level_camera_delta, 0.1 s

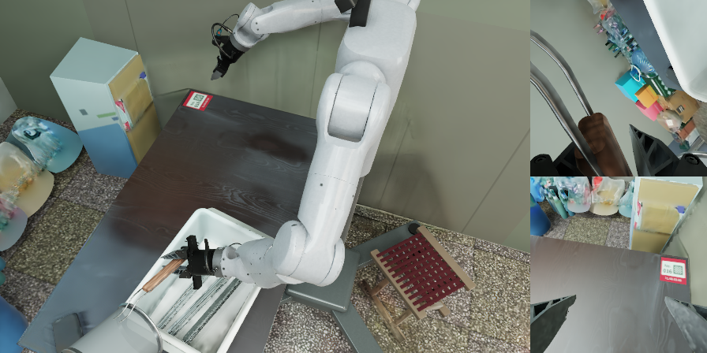R -172 969 1208, -57 81 10, 19 1 98, 82. L -271 1054 522, -96 25 15, 9 74 -67, 23. Camera 1327, 0 79 61, 100 0 0

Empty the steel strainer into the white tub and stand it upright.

R500500500 L502502499499500499477
